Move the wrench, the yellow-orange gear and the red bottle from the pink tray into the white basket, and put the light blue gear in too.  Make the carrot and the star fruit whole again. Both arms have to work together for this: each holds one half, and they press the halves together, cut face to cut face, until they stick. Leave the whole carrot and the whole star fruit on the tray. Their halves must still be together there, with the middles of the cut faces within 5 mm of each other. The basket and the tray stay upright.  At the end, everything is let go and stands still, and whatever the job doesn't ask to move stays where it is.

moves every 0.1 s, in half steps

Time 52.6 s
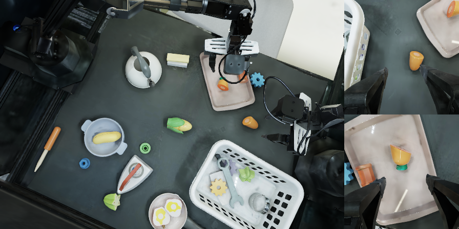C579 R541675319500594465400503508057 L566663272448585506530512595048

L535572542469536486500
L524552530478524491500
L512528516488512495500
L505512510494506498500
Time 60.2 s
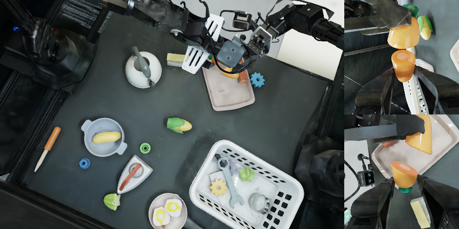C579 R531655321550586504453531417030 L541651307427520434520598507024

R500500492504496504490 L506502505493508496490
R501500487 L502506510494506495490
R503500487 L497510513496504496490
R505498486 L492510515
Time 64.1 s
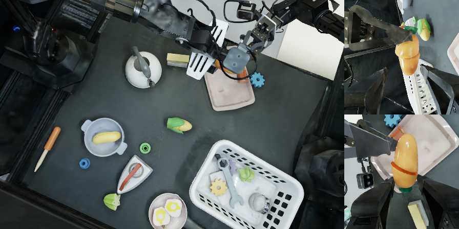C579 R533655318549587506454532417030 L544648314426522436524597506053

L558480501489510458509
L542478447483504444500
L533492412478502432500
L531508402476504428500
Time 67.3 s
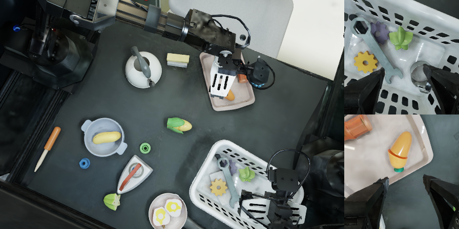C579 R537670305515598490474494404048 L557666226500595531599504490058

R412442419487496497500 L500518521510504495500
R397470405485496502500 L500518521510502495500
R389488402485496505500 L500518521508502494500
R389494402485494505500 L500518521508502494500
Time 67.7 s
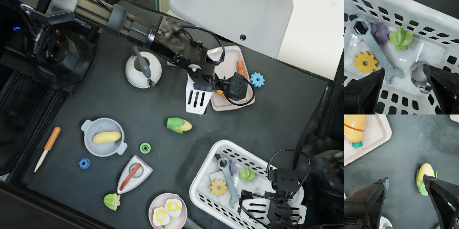C579 R517663287515597481477485404048 L557666226500595531599504490058

R390496404485492505500 L500518521508502494500
R390496404483492504500 L500518521510502495500
R390498404482494505500 L500518521510504495500
R390500404482494505500 L500518521510502495500
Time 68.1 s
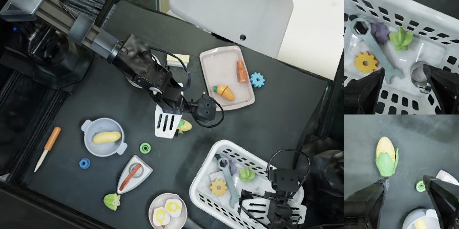C579 R498663270513595472482475405048 L557666226500595531599504490058

R390500404481494507500 L500518521508502494500
R390500404482496508500 L500518521508502494500
R390502407482498508500 L500518521508504494500
R390502407484500509500 L500518521508504494500
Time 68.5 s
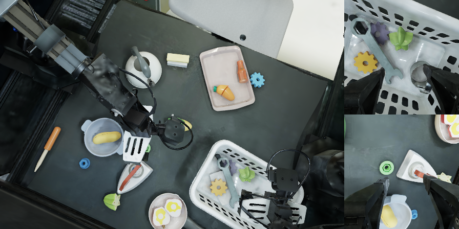C579 R481662255511592463485465408048 L557666226500595531599504490058

R388502406485502508500 L500518521510502495500
R390502404485504508500 L500516521510502495500
R398504407488506508500 L500516521510502495500
R411502410489508506500 L500516521508504494500
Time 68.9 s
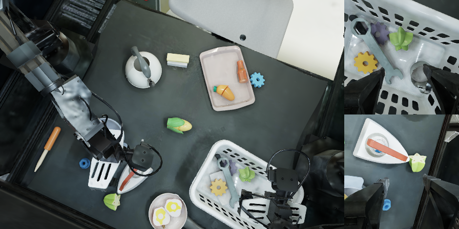C579 R459661236505588453485454412048 L557666226500595531599504490058

R437504436492508503500 L500516521508504494500
R459502453494506500500 L498516520507502495500
R484502473 L498516520508502497500
R499502486 L498518520510504495500
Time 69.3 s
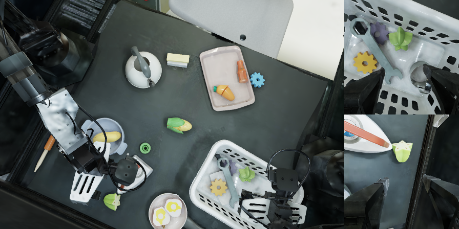C579 R451662229503587450483452414048 L558666226500595531599503490058

R505504491 L500518521510502495500
R507502493 L498516520508502497500
R507502493 L498516520508502497500
R507502493 L498516520507502495500
R507502493 L500516521508502494500
R505504494 L500516521510504495500
R505502494 L498516520508504497500
R504502496 L498516520508502497500
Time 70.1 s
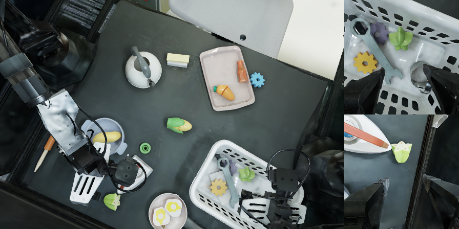C579 R452662228503587450483451414048 L558667226500595531599504490058

R504502496 L498516520510502495500
R504502496 L500516521508502494500
R503502497 L500516521508502494500
L498516520508502497500
L498516520508504497500
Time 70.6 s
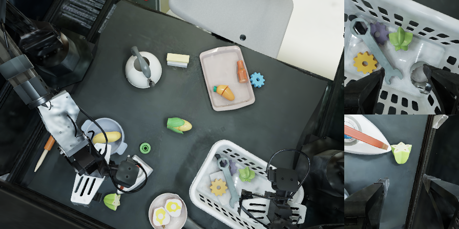C579 R452662228503587450483452414048 L558667226500595531599503490058

L498516520507504495500
L498516520508502494500
L498512517510504495500
L498510514508504497500
L496506510508502497500
L495504506508502497500
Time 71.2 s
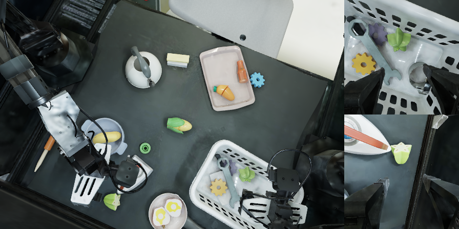C579 R452662228503587450483452414048 L558666226501595532599502489058

L493504507507502498500
L492506509507502498500
L491508513507502498500
L491508513507502498500
L491510513507502498500
L491510513507502498500
L491510513507502498500
L491510513507502498500
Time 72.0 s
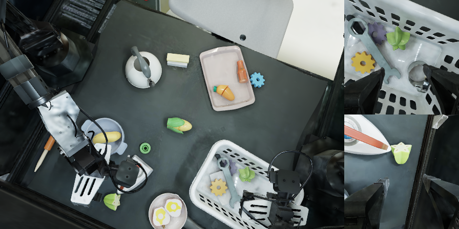C579 R452662228503587450483452414048 L558666226501595532599502489058

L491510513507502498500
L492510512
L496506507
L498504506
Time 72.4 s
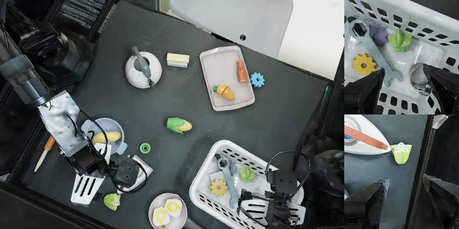C579 R452662228503587450483452414048 L558667226502594534599502489058

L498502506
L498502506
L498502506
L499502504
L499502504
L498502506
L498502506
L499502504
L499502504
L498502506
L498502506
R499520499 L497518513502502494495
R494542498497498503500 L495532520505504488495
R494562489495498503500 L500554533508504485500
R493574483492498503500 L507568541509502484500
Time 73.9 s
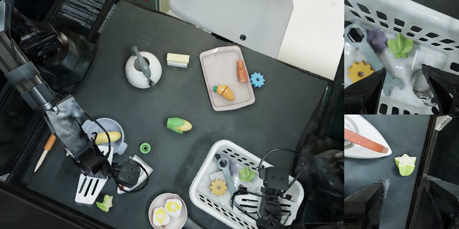C579 R452668226503585448484449416048 L557673229508593537599497487053

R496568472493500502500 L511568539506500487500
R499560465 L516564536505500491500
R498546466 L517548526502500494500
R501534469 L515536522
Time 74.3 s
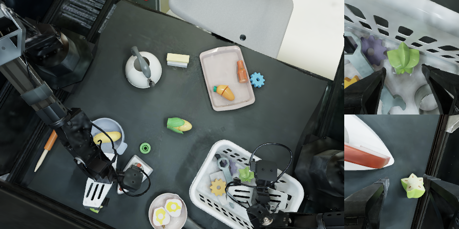C579 R452679221502584447485447416048 L557682233510592538599494488053

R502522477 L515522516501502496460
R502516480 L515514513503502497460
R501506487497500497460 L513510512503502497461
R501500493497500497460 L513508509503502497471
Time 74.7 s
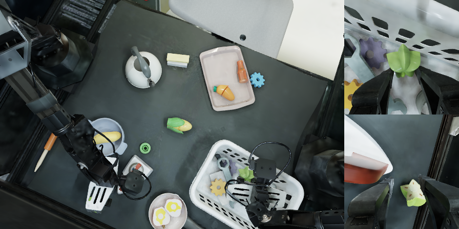C579 R452682218503584446486447416025 L557683234510592538599494488030

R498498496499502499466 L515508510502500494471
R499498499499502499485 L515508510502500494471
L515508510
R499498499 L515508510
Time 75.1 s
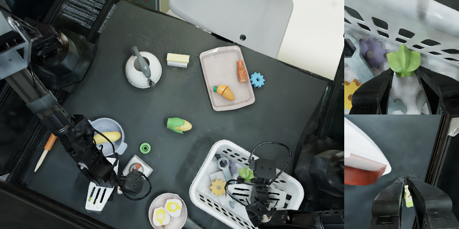C579 R453682218503584445486446417000 L557683234510592538599494487030

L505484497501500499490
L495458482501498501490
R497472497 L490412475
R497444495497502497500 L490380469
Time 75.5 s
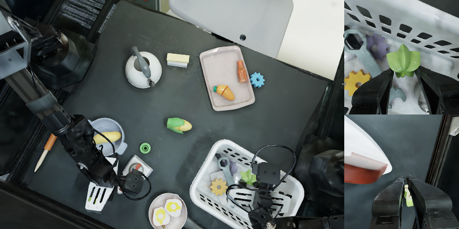C579 R452681218503584446486447416000 L556674231510592538599494488030

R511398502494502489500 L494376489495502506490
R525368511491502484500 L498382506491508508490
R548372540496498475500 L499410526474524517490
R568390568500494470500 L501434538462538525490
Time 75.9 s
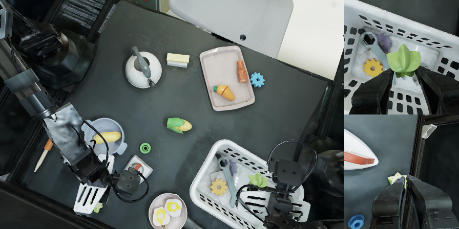C579 R456662221510582444480446418000 L556656232506596528598499481030

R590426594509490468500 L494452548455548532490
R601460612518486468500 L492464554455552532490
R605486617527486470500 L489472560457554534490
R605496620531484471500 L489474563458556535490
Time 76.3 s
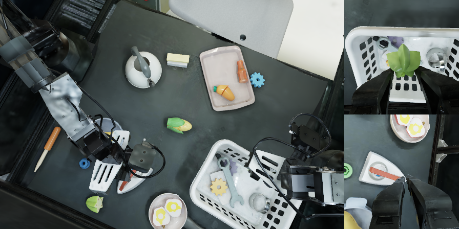C579 R473655238529584454477459412000 L553648242490599502586510450030

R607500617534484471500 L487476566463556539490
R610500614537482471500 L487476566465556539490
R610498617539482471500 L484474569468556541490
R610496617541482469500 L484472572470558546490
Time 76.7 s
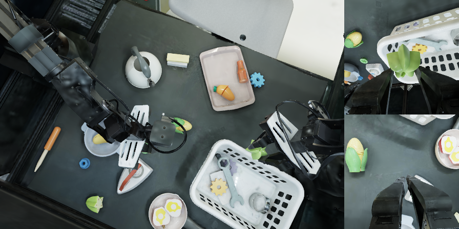C579 R491655258547585476482483403000 L550642254463592490560516421030

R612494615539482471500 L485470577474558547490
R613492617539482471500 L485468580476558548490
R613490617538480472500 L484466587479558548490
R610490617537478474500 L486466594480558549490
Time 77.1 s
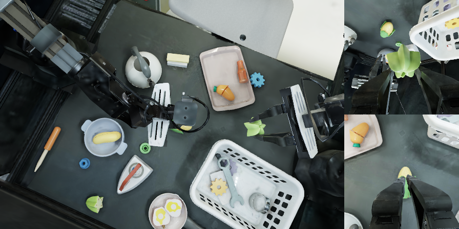C579 R510655277561579502492508401000 L547635269435576497524517404030

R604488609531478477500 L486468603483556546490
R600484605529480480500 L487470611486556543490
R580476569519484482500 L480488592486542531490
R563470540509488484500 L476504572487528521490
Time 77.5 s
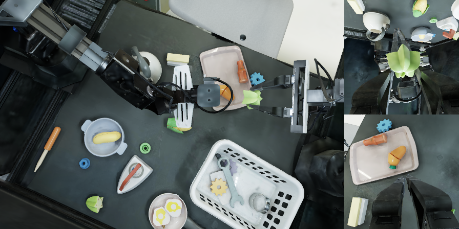C579 R525654292568570519504523403000 L544630286420559513493512401030

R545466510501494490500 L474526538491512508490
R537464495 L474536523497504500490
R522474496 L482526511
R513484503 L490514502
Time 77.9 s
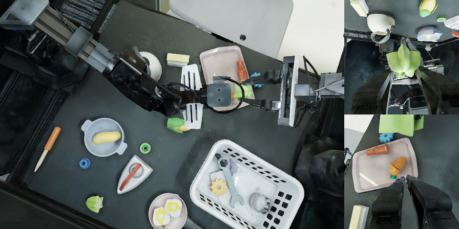C579 R530650291570569520506522403000 L541633290420558514490510401030

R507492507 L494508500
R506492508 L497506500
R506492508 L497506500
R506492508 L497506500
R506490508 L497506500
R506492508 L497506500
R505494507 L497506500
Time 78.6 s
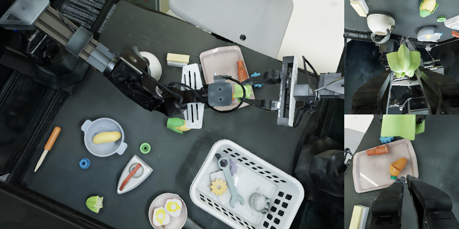C579 R530649291570569520506522403000 L541634290420558514490510401030

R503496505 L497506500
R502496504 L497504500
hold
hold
